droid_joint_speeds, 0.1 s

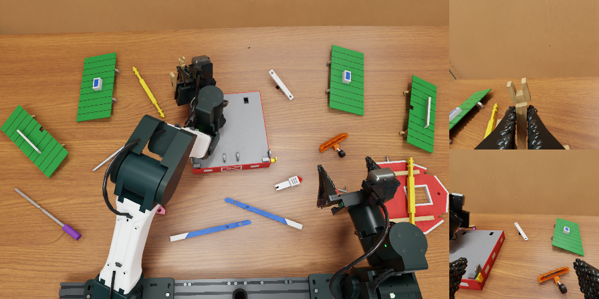R joints 3 5 1 -1 -8 3, 245 -219 191, 98 17 -10, 17 -98 -5, 98. L joints -25 140 72 64 -53 15, 550 137 109, 89 46 -3, 42 -85 -31, 9. Camera 67 33 789, 35 0 -94, -2 -100 0

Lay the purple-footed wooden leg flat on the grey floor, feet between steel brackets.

[0.43, 0.43, 0.19, -0.03, -0.14, 0.28, 0.00, 0.12, -0.30, 0.39, -1.23, 0.45, -0.26, 1.00]
